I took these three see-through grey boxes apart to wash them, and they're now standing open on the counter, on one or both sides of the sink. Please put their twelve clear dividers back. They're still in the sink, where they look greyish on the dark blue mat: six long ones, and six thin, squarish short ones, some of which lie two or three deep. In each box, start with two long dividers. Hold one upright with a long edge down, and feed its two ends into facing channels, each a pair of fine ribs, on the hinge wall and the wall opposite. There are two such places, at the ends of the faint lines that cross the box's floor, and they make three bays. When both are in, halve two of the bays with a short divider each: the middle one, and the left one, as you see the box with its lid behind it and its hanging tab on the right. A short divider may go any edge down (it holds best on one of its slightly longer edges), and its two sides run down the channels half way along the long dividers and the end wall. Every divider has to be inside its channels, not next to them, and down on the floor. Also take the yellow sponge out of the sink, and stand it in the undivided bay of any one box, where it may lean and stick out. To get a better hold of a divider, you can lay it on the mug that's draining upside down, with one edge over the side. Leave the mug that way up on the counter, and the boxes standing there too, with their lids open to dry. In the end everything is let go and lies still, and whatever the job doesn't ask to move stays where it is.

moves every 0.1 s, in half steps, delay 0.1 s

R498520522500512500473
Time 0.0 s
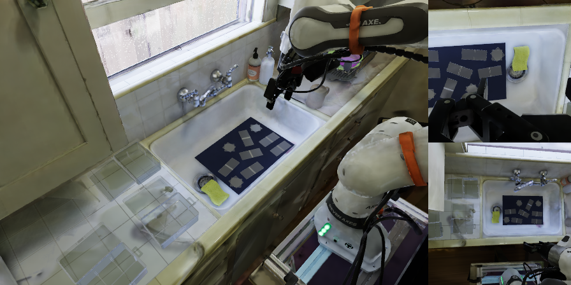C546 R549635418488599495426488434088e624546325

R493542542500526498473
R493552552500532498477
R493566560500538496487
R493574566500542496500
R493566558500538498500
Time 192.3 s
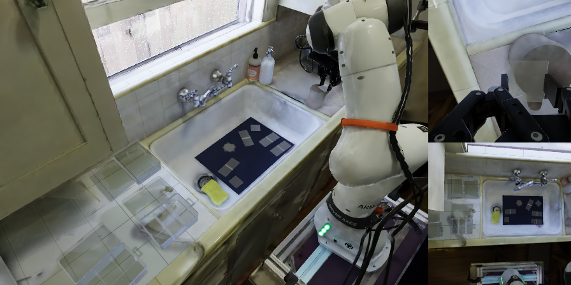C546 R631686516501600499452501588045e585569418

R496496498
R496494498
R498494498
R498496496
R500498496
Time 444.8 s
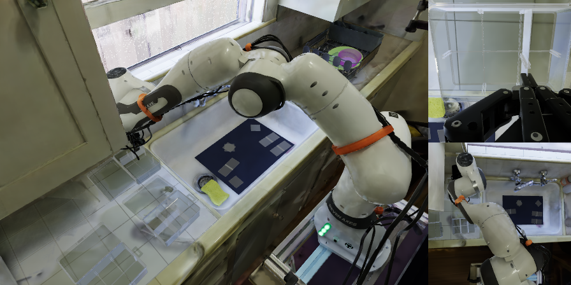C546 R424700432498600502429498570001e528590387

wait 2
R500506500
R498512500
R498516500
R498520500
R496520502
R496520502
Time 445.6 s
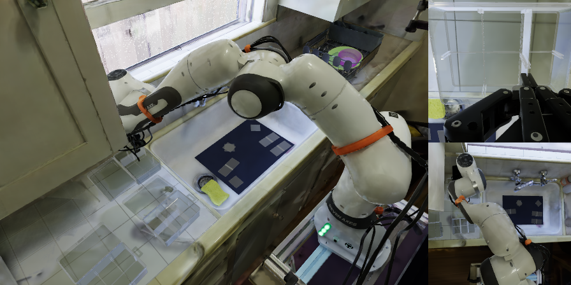C546 R425703432499600501429498570001e527591387

R494518502
R494518504
R494514504
R494514504
R494512504
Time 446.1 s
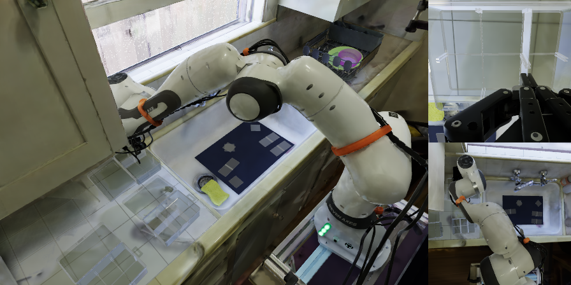C546 R424705432499600501429498570001e527593387

R494512502
R494508502
R496508502
R496508502
R496508502
R496508502
R496508502
R496508502
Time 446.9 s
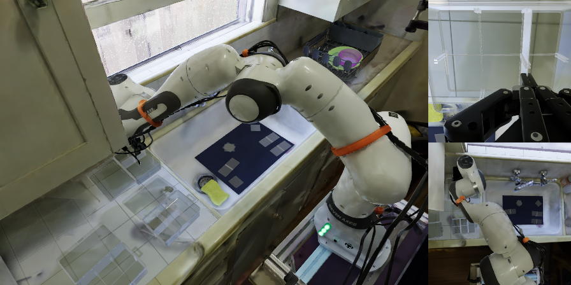C546 R424706432499600502429498570001e526594387

R498508502
R498508500
R500508500
R500508500
R500508500500500500517
R500508500500500500517
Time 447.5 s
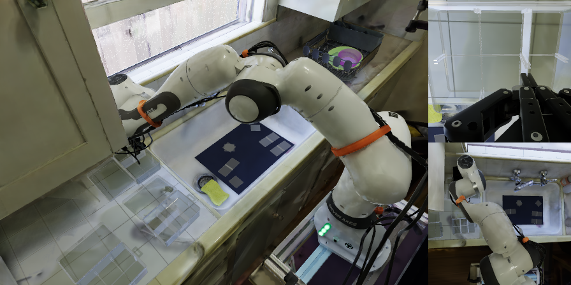C546 R424706432499600502429498570004e526594387

R500506500500500500514
hold
R500490500
R500486500
R502488498
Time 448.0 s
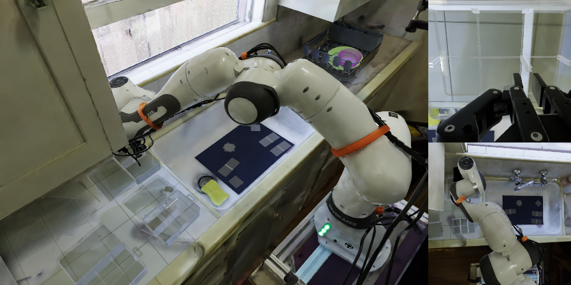C546 R423708432498600502429497570018e526595387

R504492498
R506494496
R508494496
R508494496
R508472496
R508450496
R514434496
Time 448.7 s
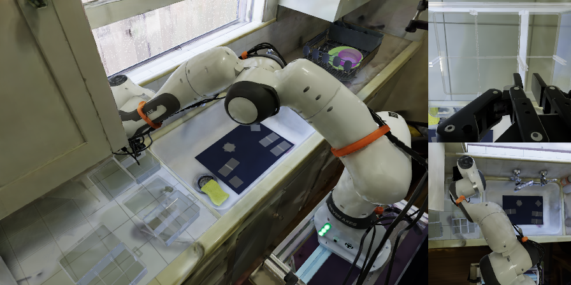C546 R423705433498600502429497570018e526593387

R520428496
R552450493500498498540
R582474492500498496540
R590496490498498496539
R600508490498500500530
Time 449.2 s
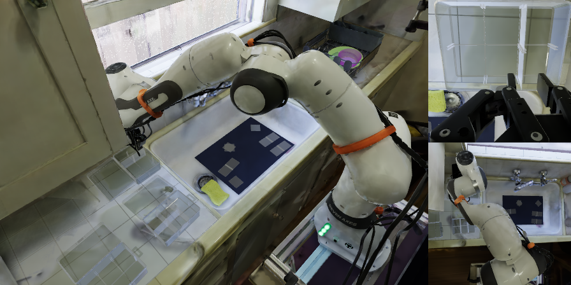C546 R427696433499600502428498570036e529586386

R604514490498500502520
R612516489500498502511
R590510488
R590506486
R590506486
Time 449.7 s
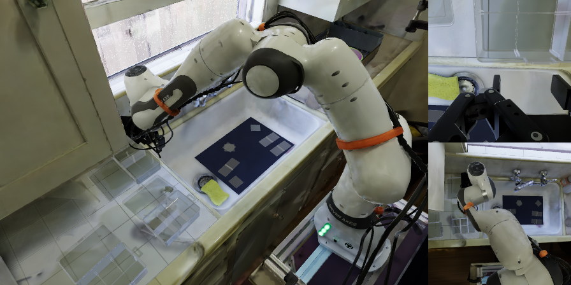C546 R443699433501600502428499570061e535575386

R598508486
R578506488
R580510492
R582512496
R590516498500496504500
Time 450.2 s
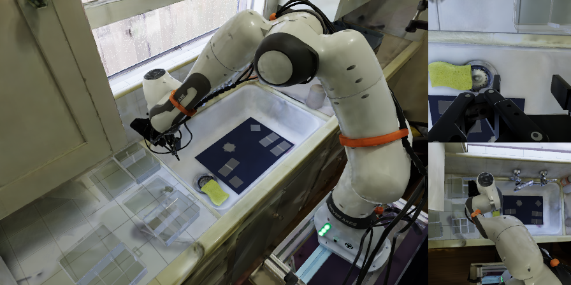C546 R457702432501600502428500570061e541567386

R596522504
R598526508
R592526508
R588530512
R584534516502496504500
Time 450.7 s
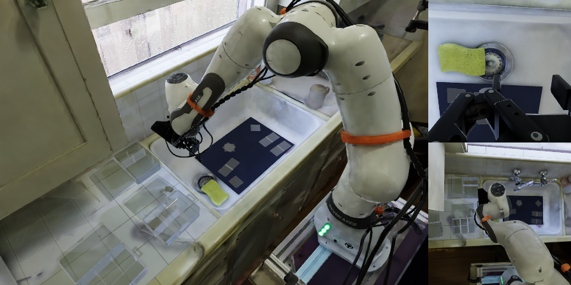C546 R476708436502600501428500569061e546563388

R580534520502496504500
R575538524502496504500
R571542530502496504500
R569546534502496504500
R543536523502496504500
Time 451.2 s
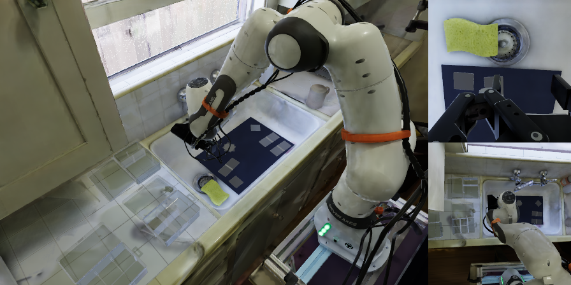C546 R492715441502600502427501568061e549563392

R541544525500496504500
R541548529500496504500
R549556535502496506500
R537548529502496506500
R539552531502496504500
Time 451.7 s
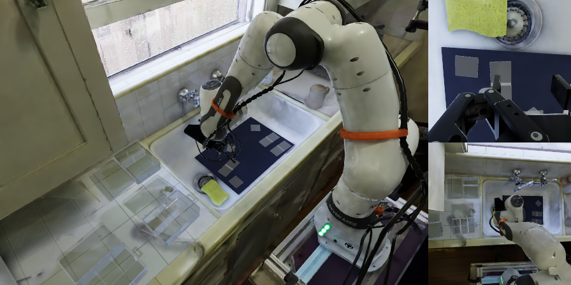C546 R503722447502600502427501568061e550566397

R541554531
R545560535502496504500
R531548527502496504500
R529558529502496504500
R523562527502496504500
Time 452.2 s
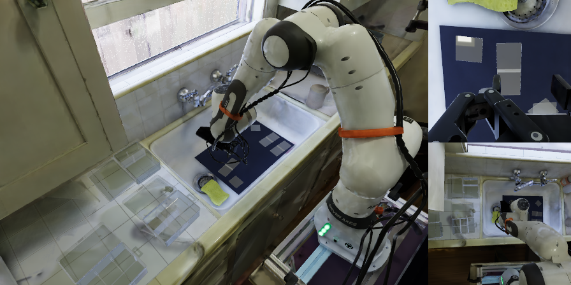C546 R513730452503600501426501568061e551571403

R519566526502496506500
R509556522502496506500
R500556520502496506500
R490552514502496506500
R484548512502498506500
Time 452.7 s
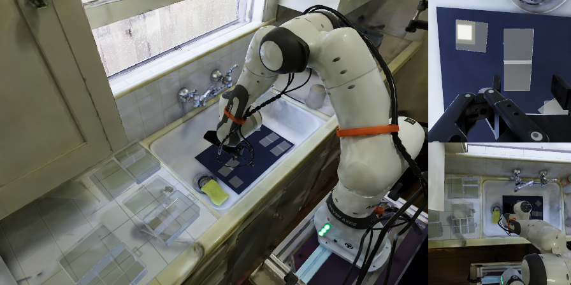C546 R519739455503600502426501567061e551577408

R482546508
R484542508
R484538508
R486534510
R486532510
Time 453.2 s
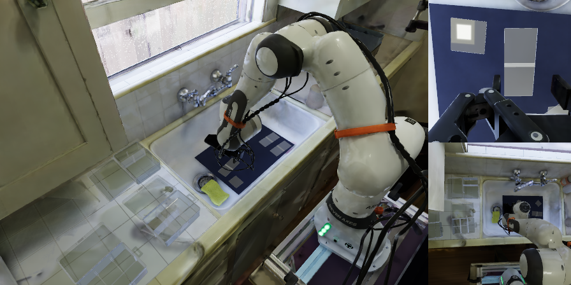C546 R519744456503600502426501567061e550581410

R486532510
R484528508
R482522506
R482518504
R482514504
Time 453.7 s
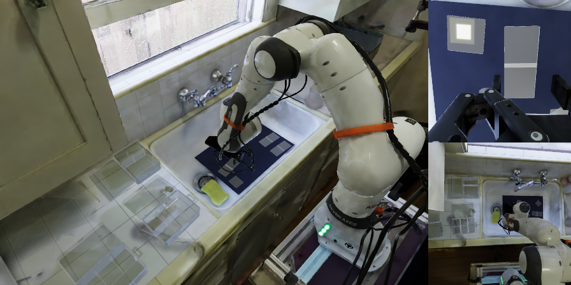C546 R519746456503600502426501567061e550584411

R482512504
R482512504
R484512502
R488510500
R494506500
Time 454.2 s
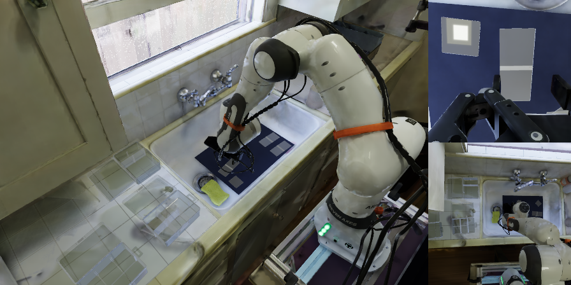C546 R517748457501600502425499567061e550585412

hold
hold
hold
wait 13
R506514496500500498495
R510528494498500498495
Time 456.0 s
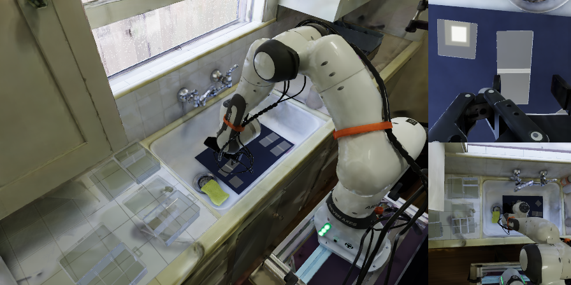C546 R517748457500600502425499566061e550586412

R510530494500500498495
R510540494
R510546498
R506544502
R504544506
